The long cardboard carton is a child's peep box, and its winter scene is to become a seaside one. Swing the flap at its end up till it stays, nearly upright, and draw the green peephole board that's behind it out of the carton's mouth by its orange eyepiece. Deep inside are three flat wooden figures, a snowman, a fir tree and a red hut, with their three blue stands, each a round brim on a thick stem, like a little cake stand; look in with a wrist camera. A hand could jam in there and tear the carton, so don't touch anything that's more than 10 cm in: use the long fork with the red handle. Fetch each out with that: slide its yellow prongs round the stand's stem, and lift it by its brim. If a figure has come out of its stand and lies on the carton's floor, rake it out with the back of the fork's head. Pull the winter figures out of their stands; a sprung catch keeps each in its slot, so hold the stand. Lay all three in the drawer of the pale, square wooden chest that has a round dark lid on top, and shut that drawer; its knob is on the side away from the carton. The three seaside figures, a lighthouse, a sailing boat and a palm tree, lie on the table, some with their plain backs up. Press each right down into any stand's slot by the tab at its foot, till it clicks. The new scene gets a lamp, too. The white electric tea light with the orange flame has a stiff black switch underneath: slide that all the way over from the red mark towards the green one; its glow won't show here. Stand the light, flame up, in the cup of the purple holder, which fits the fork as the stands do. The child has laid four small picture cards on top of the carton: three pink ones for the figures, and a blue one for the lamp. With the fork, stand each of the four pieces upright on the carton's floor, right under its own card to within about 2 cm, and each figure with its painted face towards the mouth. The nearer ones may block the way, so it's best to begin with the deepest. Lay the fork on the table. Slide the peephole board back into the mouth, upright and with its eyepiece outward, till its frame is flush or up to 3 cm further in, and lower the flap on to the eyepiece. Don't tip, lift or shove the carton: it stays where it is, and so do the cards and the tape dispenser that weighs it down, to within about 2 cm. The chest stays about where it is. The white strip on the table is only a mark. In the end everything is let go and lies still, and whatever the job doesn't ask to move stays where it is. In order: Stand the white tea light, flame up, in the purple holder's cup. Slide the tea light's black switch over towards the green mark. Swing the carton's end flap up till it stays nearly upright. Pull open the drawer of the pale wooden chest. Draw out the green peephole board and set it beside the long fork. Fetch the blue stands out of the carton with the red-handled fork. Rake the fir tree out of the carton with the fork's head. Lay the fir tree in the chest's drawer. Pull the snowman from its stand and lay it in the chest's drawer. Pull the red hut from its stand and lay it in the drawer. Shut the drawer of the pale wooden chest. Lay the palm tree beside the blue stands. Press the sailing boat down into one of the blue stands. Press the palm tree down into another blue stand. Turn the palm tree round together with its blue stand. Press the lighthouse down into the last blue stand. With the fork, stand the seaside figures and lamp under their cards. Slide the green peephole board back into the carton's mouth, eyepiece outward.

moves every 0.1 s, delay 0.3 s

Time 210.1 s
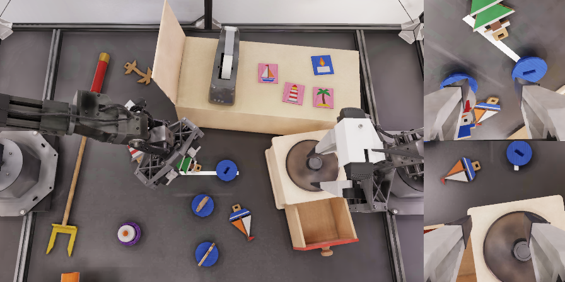C572 R544638284444583501500498600045 L484677293529595495570482569040

L479478495515531497500
R478514504500504493500 L479479495515531497500
R457530509500507485500 L480479495515532497500
R442540513499510480500 L480480496516532497500
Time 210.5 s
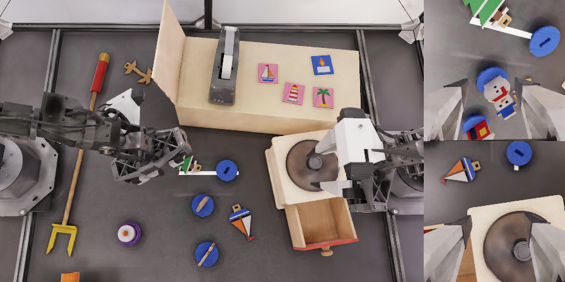C572 R544638284444583501500498600045 L477669291533595499590469531040

R439540515498510479500 L481479497516531496500
R439540515497510480500 L481479497516531496500
R440540515497509481500 L482479497516531496500
R441541515497508483500 L483480497516531496500
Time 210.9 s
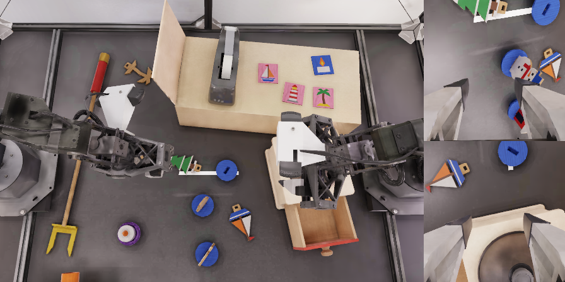C572 R530649287461592506508497600045 L471662289537593502592464488040

R442540515496508484500 L483481497517531496500
R443541516496508485500 L483481498517531496500
R445542517496508486500 L483481497518531496500
R460543512497505491500 L483480497518530495500
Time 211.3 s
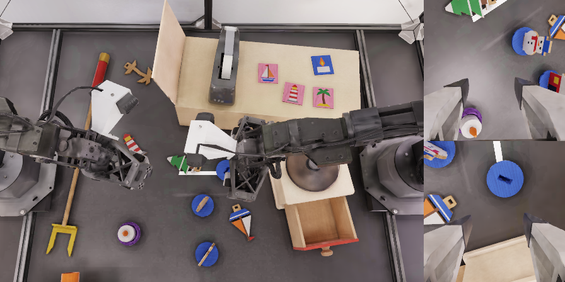C572 R510666292486599506518497598045 L465655288543590504578466447040

R476544506498503496500 L483481496518530495500
R488524502 L483482496518530496500
R493504498 L483483496518530496500
R494490499499500503500 L483483494518530496500
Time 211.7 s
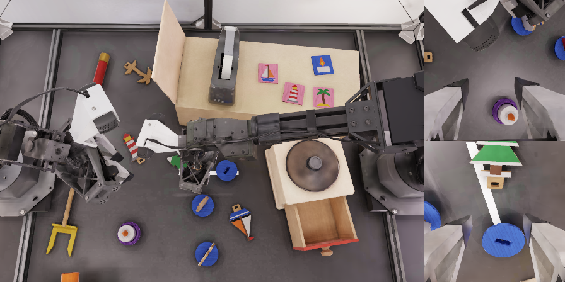C572 R495682297502600503526497597045 L460648287548587505553475419040

R496489499 L482484493517530496500
R496489499 L488490496511519497500
R496489499 L495497499505508499500
R497489499 L499503500
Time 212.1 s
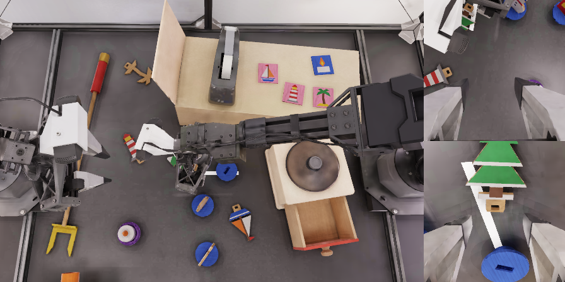C572 R493691298505600502527497596045 L453640285556583502511495401040

R497489499 L500503501
R497489500 L501502501
R497489500 L501503501
R497489499 L501502500
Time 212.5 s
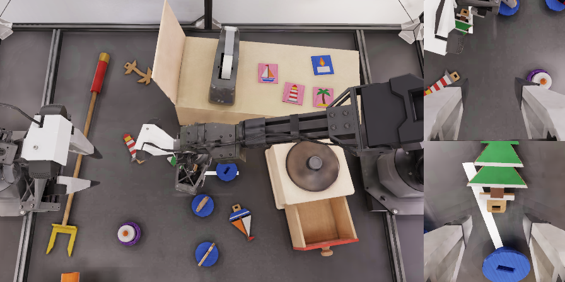C572 R492691298505600501527497596045 L451638284557582501500501400040

R496488499 L501502501
R497489499 L501502500
R497489499 L501503501
R497489499 L501502501
R497489499 L501502501
R497489499 L501502500
R497489500 L501502500
R497489499 L501502501
R497489499 L501502501
R497489499 L501502501
R497489499 L501503500
R497489500 L501502501
R497490500 L501502501
R498490500 L501503501
R498490499 L501502501
R497490500 L501502501
R497490500 L501502500
R498490500 L501502500
R503472500 L501502500
R508453499 L501503501
R513439498 L501502501
R515436499 L501502501
R519439499
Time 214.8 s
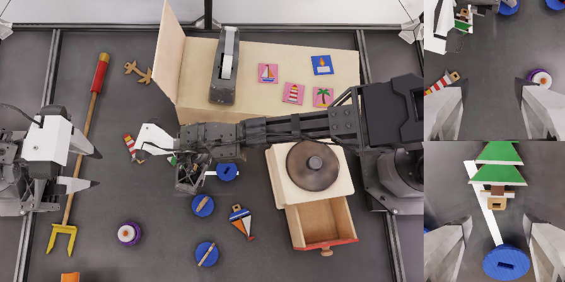C572 R493688298505600501527498596045 L451638284557582501499501400040

R520440499
R514458499
R507476499 L501502501
R502488499
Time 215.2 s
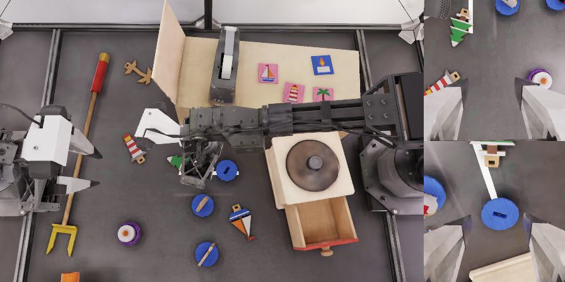C572 R498669298504600501527498596045 L451638284557582501499501400040

R501491499
R501490499
R501491499
R500490499
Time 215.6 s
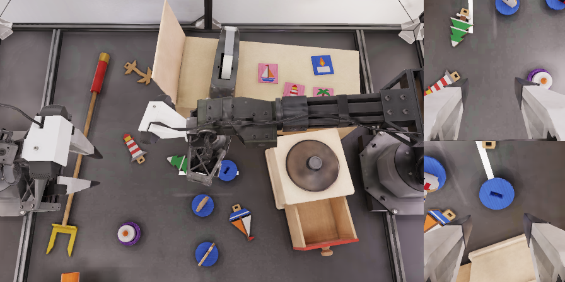C572 R500663298504600501527498596045 L451638284557582501499501400040

R501491499
R500490499
R500491499
R500491499
R501491499
R501491499
R501491499
R500490499
R500490499
R501493499
R500494499
R500494499
R500494499
R500494499
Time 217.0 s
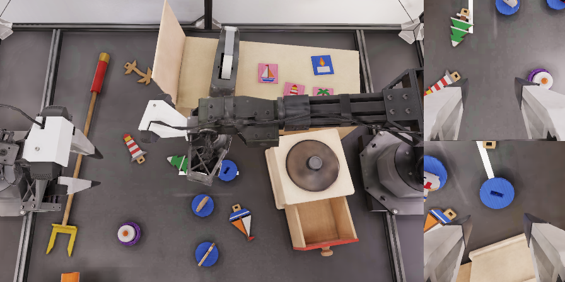C572 R500662298504600501527498596045 L451639284557582501499502400040

R500494500
R500494499
R501495499
R500496500
R500496499
R500496500
R500496499
R493511500500501501500
R487524500500502500500
R482535500500503500500
R483542500500503499500
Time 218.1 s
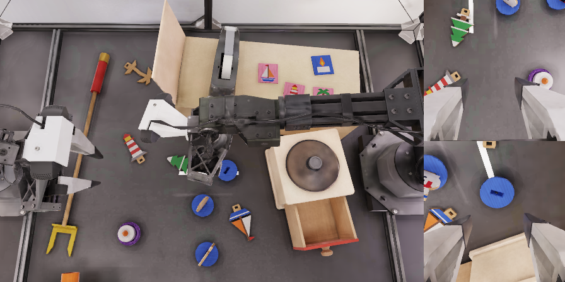C572 R500661298503600501527498596045 L451639284557582501499502400040

R485540500500503499500
R488537500500503499500
R490530500
R493526500
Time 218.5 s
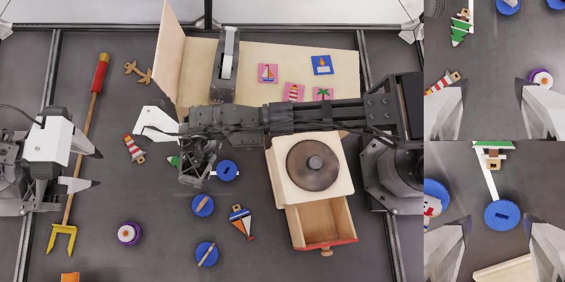C572 R496669298502600501529499596045 L451639284557582501499502400040

R496522501
R498519500
R499518500
R501517500
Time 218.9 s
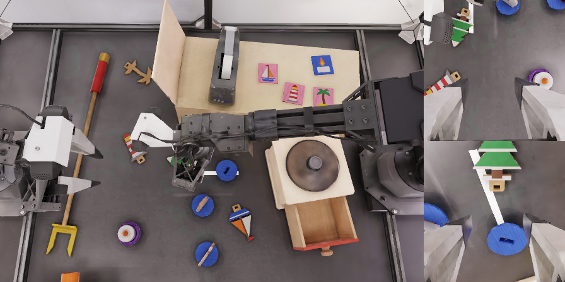C572 R492679298502600501531499595045 L451639284557582501499502400040

R502517500
R503518501
R504518500
R504516500
